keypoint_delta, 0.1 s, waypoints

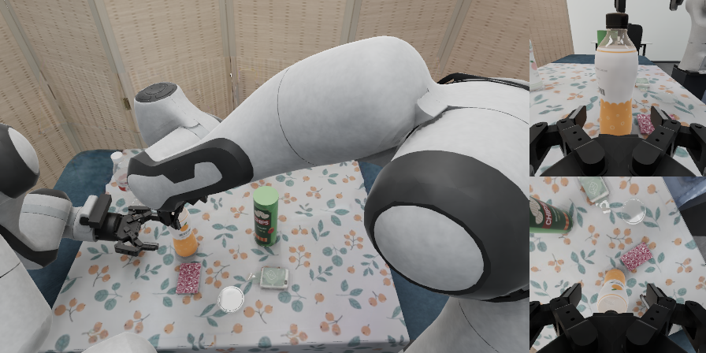R -175 609 480, 0 100 4, -55 3 -83, 85. L -286 742 517, 98 21 1, 1 -1 -100, 85. Camera 832, 0 71 70, 100 0 0

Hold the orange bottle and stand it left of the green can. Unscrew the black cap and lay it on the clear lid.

R457486536513503488486498498 L527498500503501503497499512
